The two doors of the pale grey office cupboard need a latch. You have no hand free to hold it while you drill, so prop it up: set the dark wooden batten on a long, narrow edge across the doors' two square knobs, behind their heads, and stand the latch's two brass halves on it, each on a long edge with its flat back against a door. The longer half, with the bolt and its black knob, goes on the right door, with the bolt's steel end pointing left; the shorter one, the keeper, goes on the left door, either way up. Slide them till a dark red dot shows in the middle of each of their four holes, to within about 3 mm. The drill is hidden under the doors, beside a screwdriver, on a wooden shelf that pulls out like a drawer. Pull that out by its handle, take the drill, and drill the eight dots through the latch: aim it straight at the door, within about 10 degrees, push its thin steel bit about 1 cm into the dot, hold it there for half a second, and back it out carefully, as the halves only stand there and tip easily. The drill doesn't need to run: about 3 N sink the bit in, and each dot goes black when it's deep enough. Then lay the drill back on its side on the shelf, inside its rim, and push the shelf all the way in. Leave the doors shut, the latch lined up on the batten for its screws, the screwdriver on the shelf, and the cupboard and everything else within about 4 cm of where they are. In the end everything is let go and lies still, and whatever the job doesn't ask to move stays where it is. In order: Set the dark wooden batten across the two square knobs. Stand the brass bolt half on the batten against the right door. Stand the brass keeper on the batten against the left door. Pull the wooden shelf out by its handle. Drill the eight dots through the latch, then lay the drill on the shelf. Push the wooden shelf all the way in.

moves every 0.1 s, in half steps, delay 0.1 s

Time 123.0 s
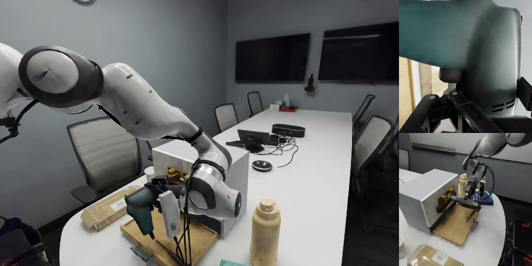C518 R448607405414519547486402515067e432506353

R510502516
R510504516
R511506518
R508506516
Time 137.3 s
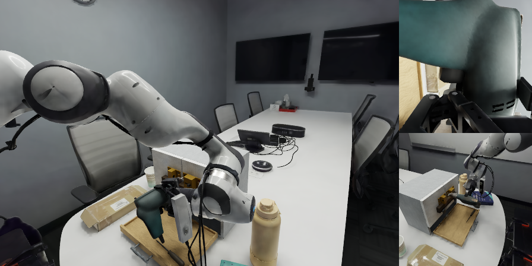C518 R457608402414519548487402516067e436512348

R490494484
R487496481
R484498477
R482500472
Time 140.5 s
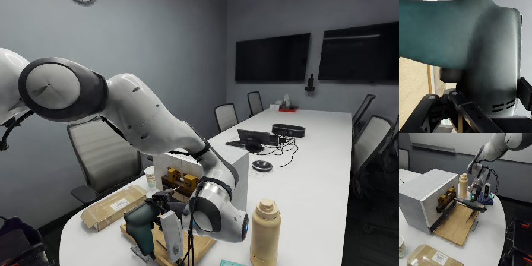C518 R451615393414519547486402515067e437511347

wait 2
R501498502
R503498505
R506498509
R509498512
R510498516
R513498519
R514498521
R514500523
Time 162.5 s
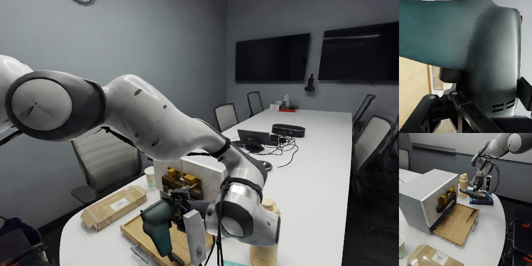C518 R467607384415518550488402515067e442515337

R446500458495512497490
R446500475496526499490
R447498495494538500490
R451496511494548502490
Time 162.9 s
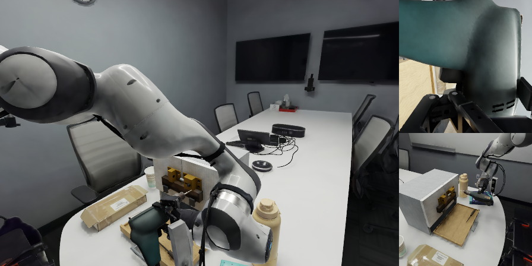C518 R461609378419519555490402518067e440507336

R456496522494552500490e459408486
R462496528494554500490e459412486
R468498535492556500490
R476498543492556502490
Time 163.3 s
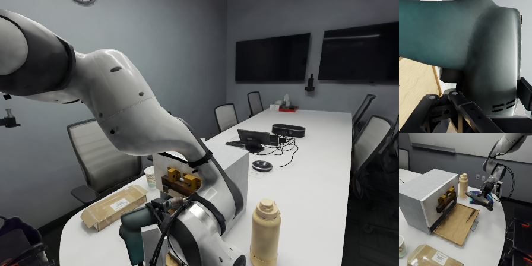C518 R455610381435520574496403523067e435497335

R484502550492554500490
R490506556492554500490
R500512562492554500490
R505514567492554500490
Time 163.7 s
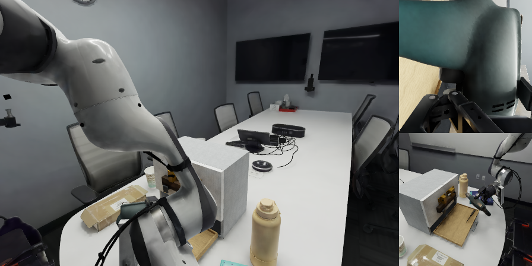C518 R453612388456521587504403526067e431490335

R514520571492552500490
R519524574492552500490
R526528578491550498490
R531534579491550498490
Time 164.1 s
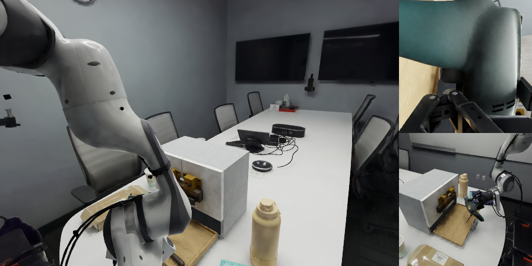C518 R454616401486524596515405526067e427486338

R533540580491548498490
R533546580491546498490
R535560578492542500490
R534574576492540500490
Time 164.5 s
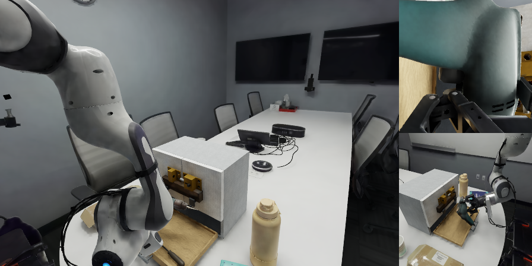C518 R457621413511527596523406524067e425486344

R529578555493526498490
R527580539495516497490
R524568521495506497490
R526554512
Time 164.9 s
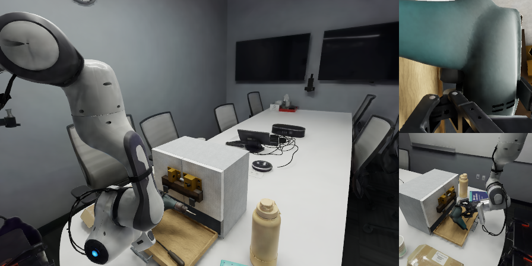C518 R458629420525530592528407522067e425491349

R523538510
R520524511
R519518510
R517516510
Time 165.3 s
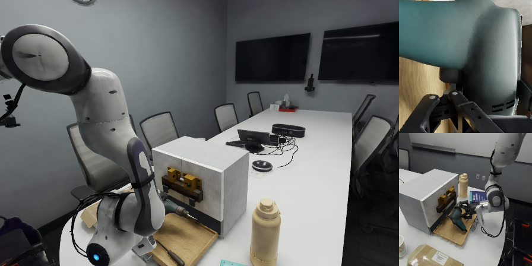C518 R459632420526530592529407522067e426494351

R515516509
R512516507
R507514504
R503510503
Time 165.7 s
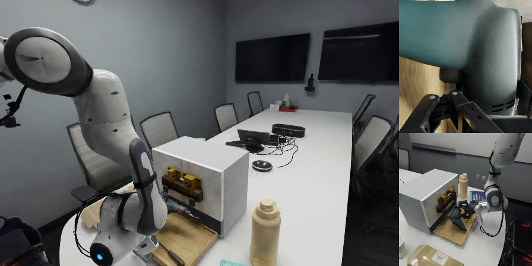C518 R461633421527530592527407523067e427495351

R500506500
R498500501
R498496501
R498496501
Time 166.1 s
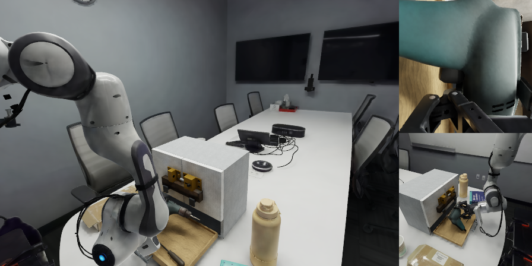C518 R461635422526531591527407524067e428497352

R498494501
R498496499
R498496499
R498496499
R498496499
R496496499
R498500501
R498502501
R501512504497500503490
R503522505491500506490
R509532512482502511490
R515536519475504517490
R521538524470506520490
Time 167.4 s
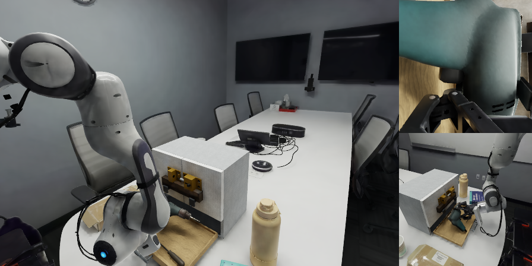C518 R462638422525536590529409529067e427497352

R519540524468508521490
R518540522466510519490
R516540521465510517490
R515540519463510516490
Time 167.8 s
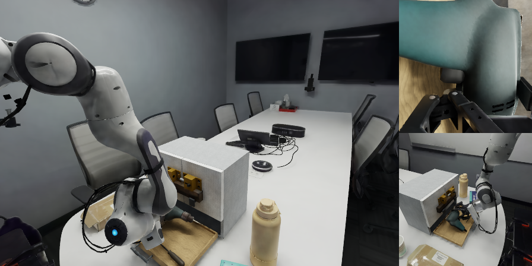C518 R464643424522552582537417543067e425496355

R513540517463512516490
R513540517462512514490
R510542516462512512490
R510544514461512510490
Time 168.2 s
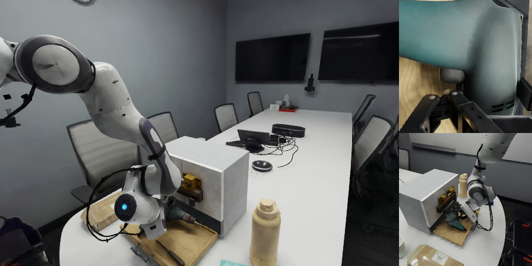C518 R465647426520568570543429556067e421496360

R507546513463512510490
R507544511467510507490
R506542507469510506490
R505538505474508505490
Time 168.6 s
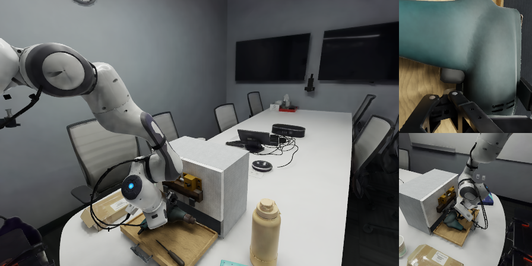C518 R466650427520579558548441565067e419498364

R504532501480506503490
R502526501486504504490
R501524498490504503490
R501520498492504502490
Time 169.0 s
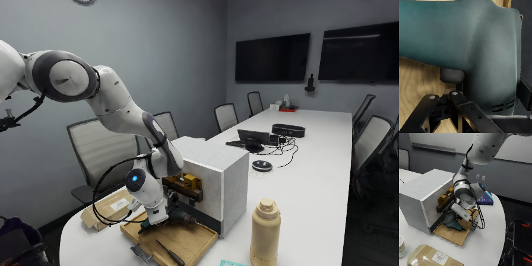C518 R467652428520583552549446568067e418501366

R499518496492504502490
R498516499494504502490
R496512501
R497506503
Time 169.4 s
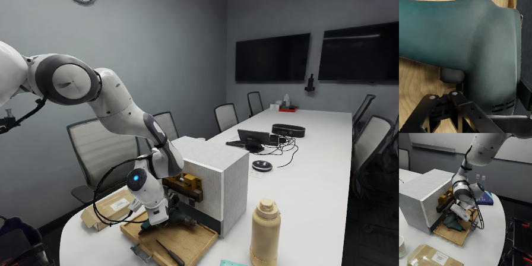C518 R467654427520585550551448569067e418503367

hold
R503498497
R505496497
R505496495
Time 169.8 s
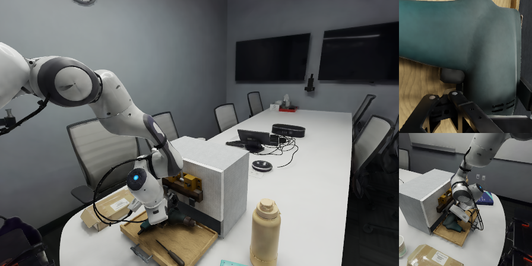C518 R466655428519585549551449569067e418504368

R503498495
hold
hold
R496496501
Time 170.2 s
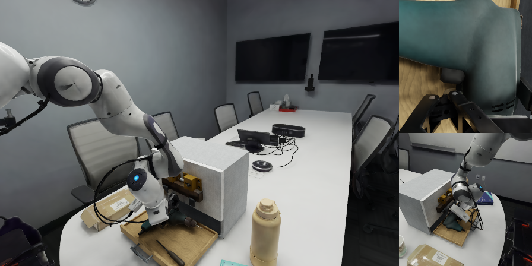C518 R467655427520585549551449569067e418504368

R496496501
R498496501
hold
hold
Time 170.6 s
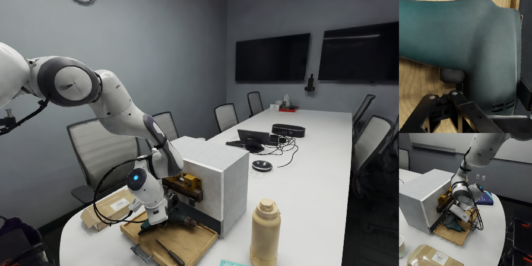C518 R467655428520585549552449569067e418504368

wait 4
R498496501500498500516
R498496501500498500516
R498498501500498500516
R495504495500498500509
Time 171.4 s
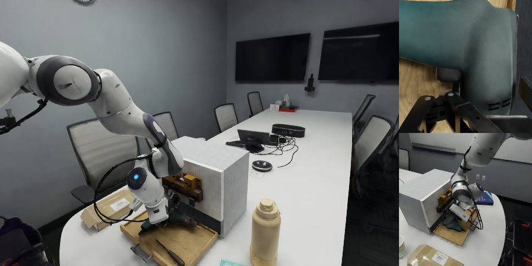C518 R468653428521585549551448568078e418503368

R490518492
R490524492
R492526494
R494524493
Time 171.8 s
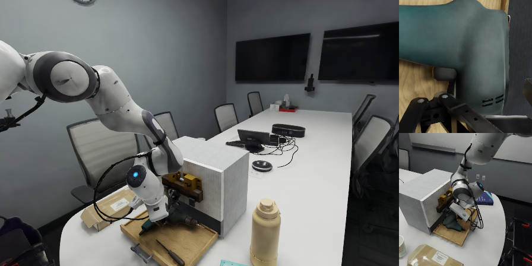C518 R467652428521584550551447568083e417501368

R496524493
R498520494
R501514498
R503500497502500499500
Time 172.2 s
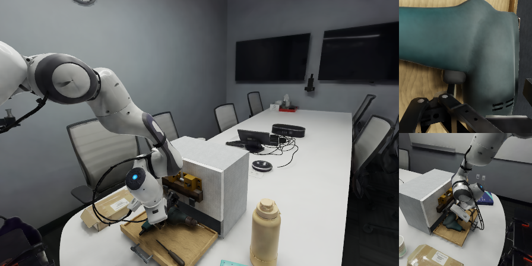C518 R466654427520585549551448569083e417502368

R505488495508500498500
R502470485515500494500
R495458472521500494500
R487436456519500495500
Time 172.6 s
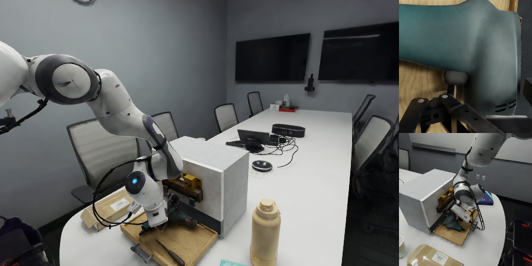C518 R466655427520582553550445567083e418502367

R480416445517500495500
R480398445514500496460
R478386448510500497460
R477384450504502501460
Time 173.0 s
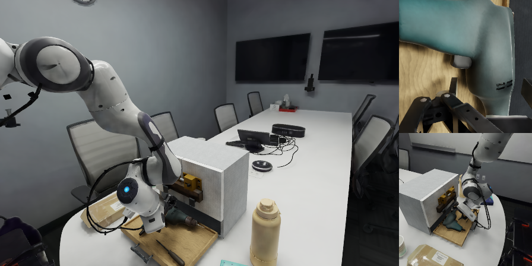C518 R466648421522578559548439563075e417494362

R473388453501500502461
R463390444495500505471
R454392433488502509480
R432398406475506515489
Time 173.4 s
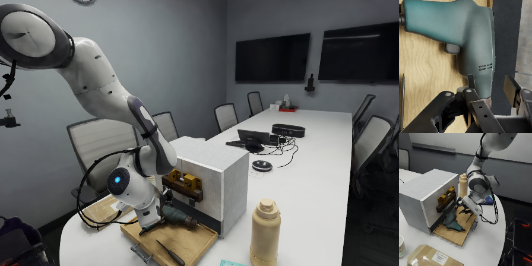C518 R464635415522578559548439563037e413483355

R415402386461510518500
R396440370449512519500
R386476364440512522500
R395536381441512519500
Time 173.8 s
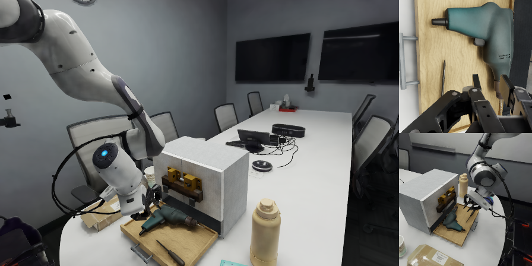C518 R454626400517590541555457572031e407473349

R411582397445512518500e513546557
R444608428460510512500
R465620451469508508500
R487614474478506502500
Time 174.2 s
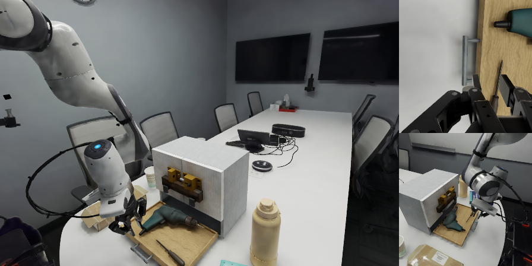C518 R440636386509598519561480577031e406476354

R505604497487504499500e496588594
R517586508493504498500e499578575
R523572510497504497500
R525558510497504495500
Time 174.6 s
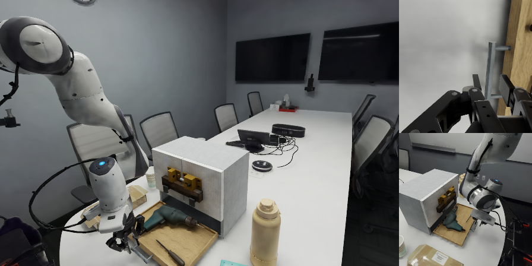C518 R437650384507599512562487578031e405487367

R523550509
R519538510
R515532511
R513524509
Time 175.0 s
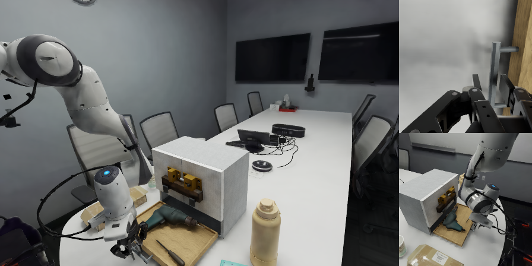C518 R439658384508599511562487577031e405494372

R512520507
R512512507
R510506506
R510500506
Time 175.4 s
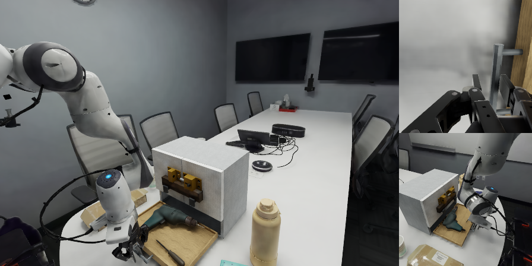C518 R439661385508599510562487577031e405497374

R507498504
R507498504
R507498504
R505498505
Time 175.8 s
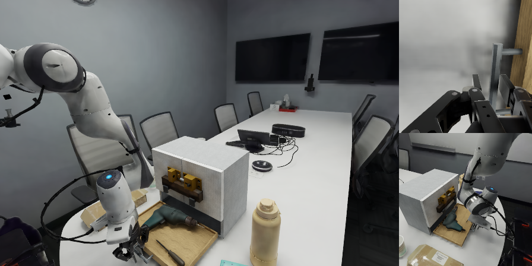C518 R440661385508599510563487577031e405497374

R503498503
hold
hold
hold
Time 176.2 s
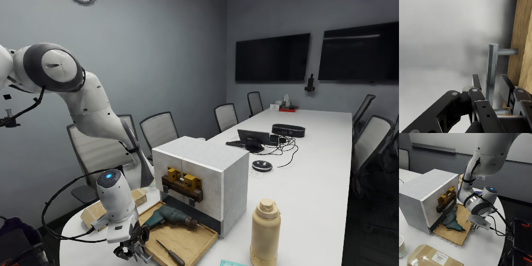C518 R440661386509599511562486577031e404497375

hold
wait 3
R499500498500500500470
R499500498500500500470
R500500500500500500474
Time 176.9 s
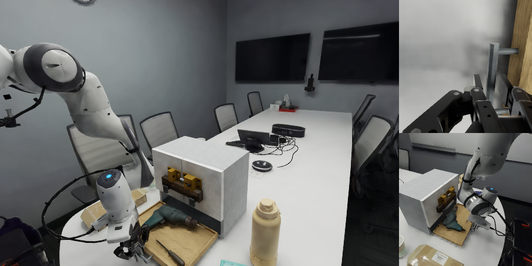C518 R440661385509599510563486577022e404497375

R500500500500500500483
R499500498501500502490
R499500498501500502490
R499500498501500502490
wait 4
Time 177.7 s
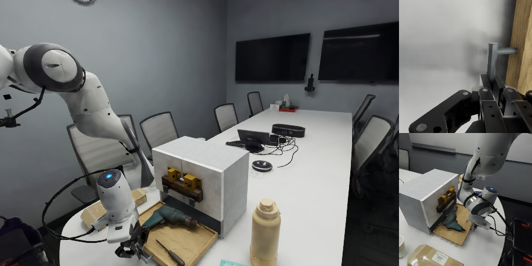C518 R441661386509599511562486577011e404497375

R509500510503500497490
R518500522507500494490
R539500546513500488490
R558502572519500485490
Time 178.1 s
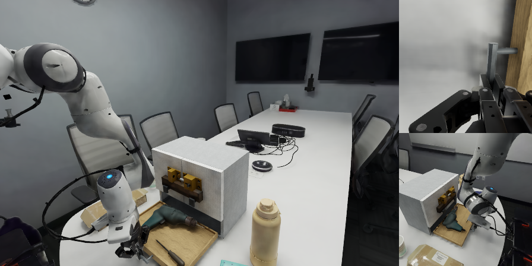C518 R441661386509599511562486577011e405497374

R576502592524500479490
R587502605525500477490
R591502613526500475490
R591502613526500475490
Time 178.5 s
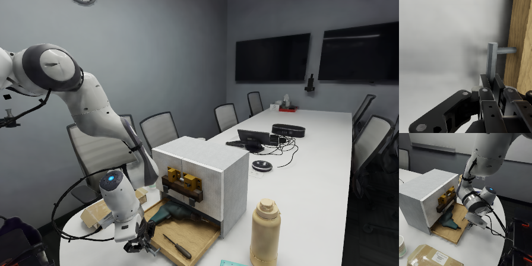C518 R446661393514597519562476575012e401499377

R591502613526500475490
R591502613526498475490
R591502611526498475490e457560542
R591502611526498475490e457564542
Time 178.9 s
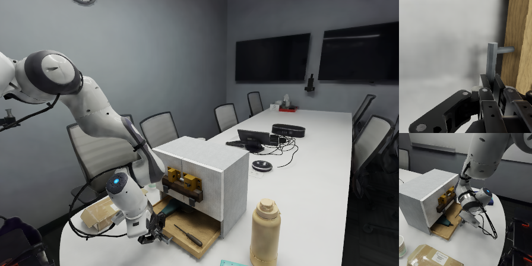C518 R458661407524592532558460571012e397504382

R582502603523500476490
R576500594521500478490
R564502580518500481490
R555502570514500484490e470554526
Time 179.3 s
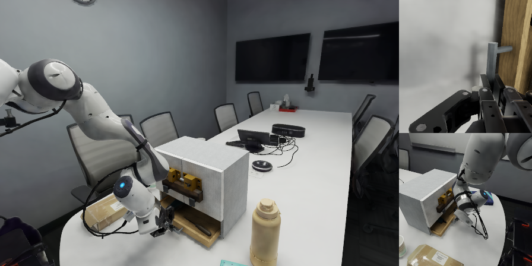C518 R467661418532586541555449566012e394509385

R548502558513500486490e469550525
R542502551511500487490
R536500544510500489490
R533500539508500490490
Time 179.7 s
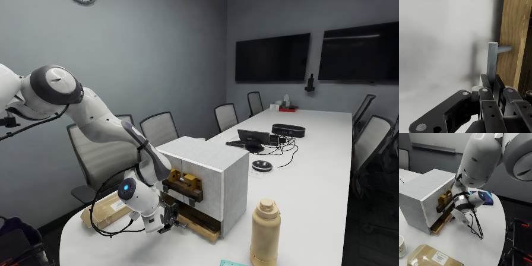C518 R472661424535582545552443564012e392513387

R530502536506500492490
R527502534506500492490
R524502529506502492490e472534518
R521502526505502495490e471532516
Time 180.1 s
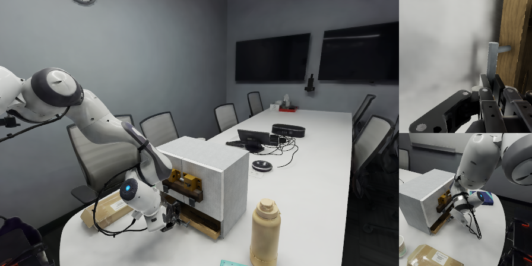C518 R474661426536581546551441563011e392515388

R518502522505500495490
R516502521
R515502519
R515502517
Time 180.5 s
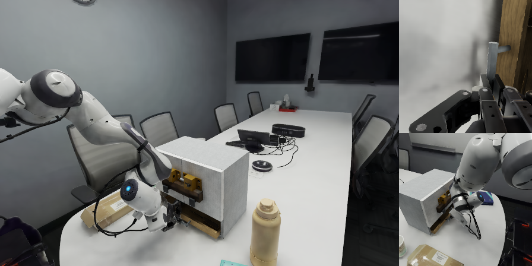C518 R474661427537580547550440562011e390516389

R515502517
R513502517
R513502517
R513502517
R513502517
R513502517
R513502517
R513502517
R515502519
R518502522
R519502524
R522502527
R522502527
R522502527e477534514
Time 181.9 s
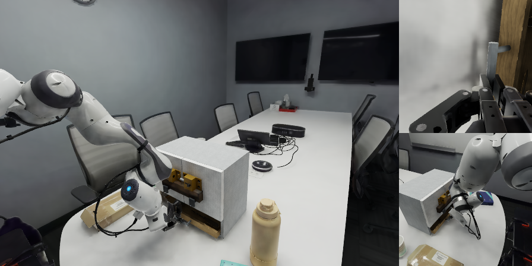C518 R475661428537580547550440562011e390517389

R521502526e476532512
R518502522
R516502521
R515502519
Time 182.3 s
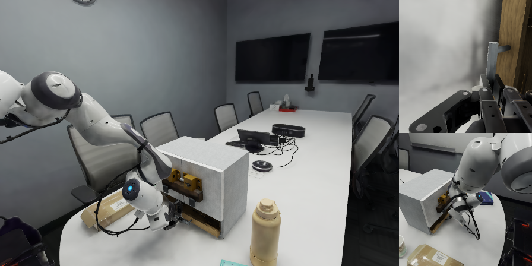C518 R476661429538580548550439562011e389518389

R515502519
R515502519
R515502519
R515502519
R515502519
R515502519
R515502519
R515502519
R515502519
R506498509
R499496498
R499496498
R499496498
R499496498
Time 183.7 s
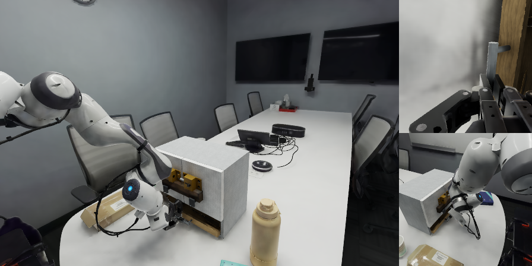C518 R476661429537579548550439562011e388518390

R499496498
R499496498
R499496498
R499496498
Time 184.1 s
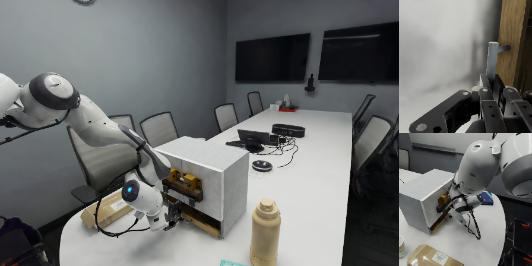C518 R476661429538579549549438561011e387519390

R499496498
R499496498
R499496498
R499496498
R499496498
R499496498
R499496498498502501515
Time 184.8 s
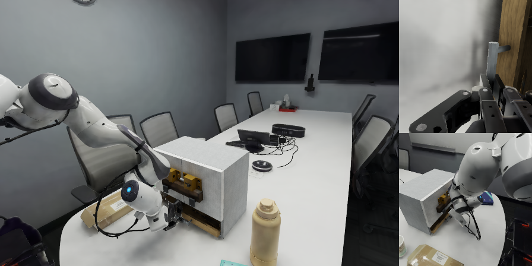C518 R476661429538579548549438561011e386520391

R499496498498502501515
R499496498498502501515
R497494511502500499506
R495492520
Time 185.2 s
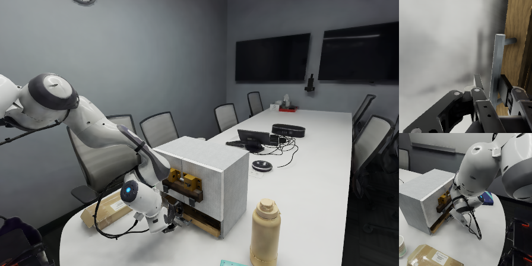C518 R476661426539579546550439562027e386520391

R495492522
R496496517
R499500511
R499504504
